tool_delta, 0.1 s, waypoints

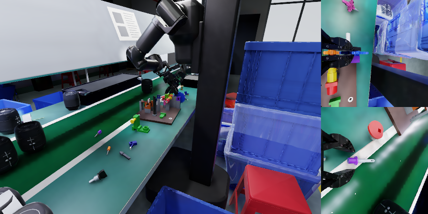R 70 512 1560, -55 79 -26, -42 1 91, 50. L 130 393 1252, 51 84 -17, -34 2 -94, 8. Camera 533, 0 38 92, 100 0 0

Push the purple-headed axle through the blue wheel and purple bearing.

R500500500500500500497 L500500500499499500492
